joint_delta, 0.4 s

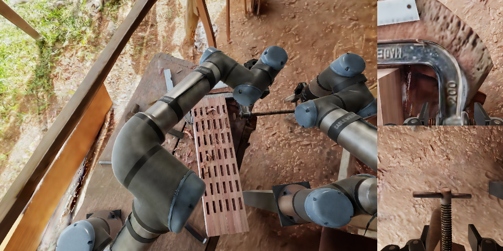R joints -81 -86 -131 -53 90 102, 397 -471 93, 0 0 -100, -100 5 0, 50. L joints -136 -137 -57 -75 90 -44, 454 -263 88, 0 0 -100, -4 -100 0, 58. Camera 113 40 897, 30 -4 -95, -13 -99 0

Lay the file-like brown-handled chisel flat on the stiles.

R500525521455500500499 L500509519470500500499
